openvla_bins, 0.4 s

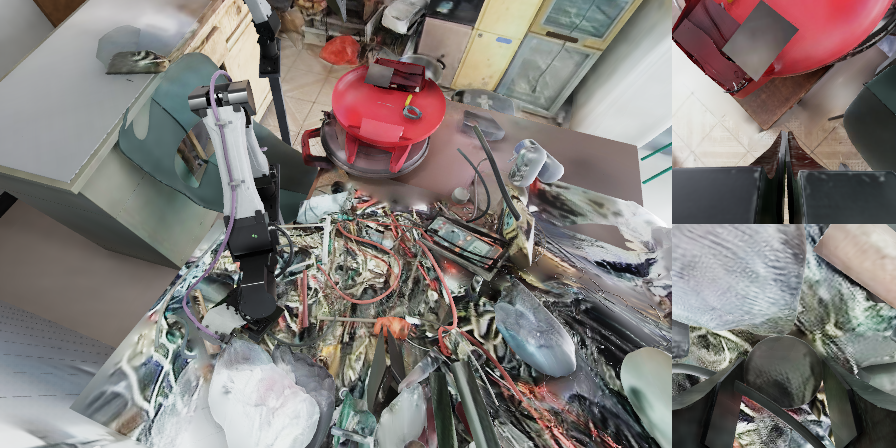R -183 218 698, -32 85 41, -88 -43 21, 62. L 23 -615 943, 43 88 22, -89 45 -5, 0. Camera 810, 0 -45 -89

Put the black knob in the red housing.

149 74 88 125 98 88 60 128 128 128 128 128 128 0
